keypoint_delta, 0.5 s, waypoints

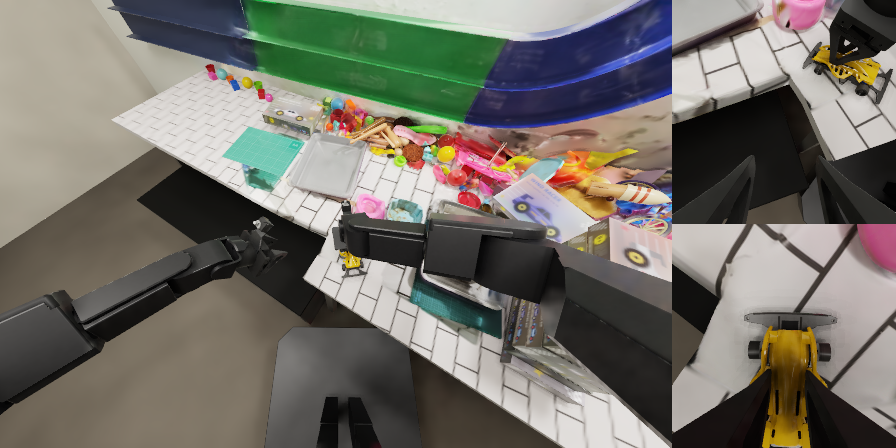R 39 611 279, -2 99 16, 99 0 15, 27. L -160 534 233, 55 70 45, 65 -1 -76, 47. Base. Camera 645, 0 87 50, 100 0 0

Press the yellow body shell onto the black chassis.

R500507499527500503475500495 L500500500503500496497500503 B500500500
